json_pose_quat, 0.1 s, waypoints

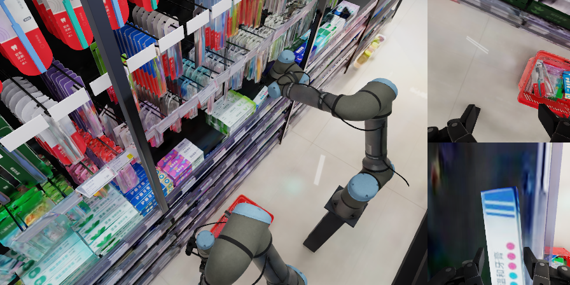R 698 -579 828, 26 1 -97, -97 -2 -26, 60. L 380 287 531, 0 0 -100, 39 -92 0, 88. Camera 112 540 2054, 38 -43 -82, -75 -66 0
{"right": {"position": [0.698, -0.579, 0.828], "rotation": [0.094, -0.709, 0.693, -0.092], "gripper": 0.060}, "left": {"position": [0.380, 0.287, 0.531], "rotation": [0.002, -0.980, -0.201, -0.002], "gripper": 0.088}}

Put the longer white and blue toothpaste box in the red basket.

{"right": {"position": [0.700, -0.562, 0.824], "rotation": [0.082, -0.713, 0.692, -0.080], "gripper": 0.053}, "left": {"position": [0.381, 0.288, 0.531], "rotation": [0.002, -0.979, -0.202, -0.002], "gripper": 0.087}}
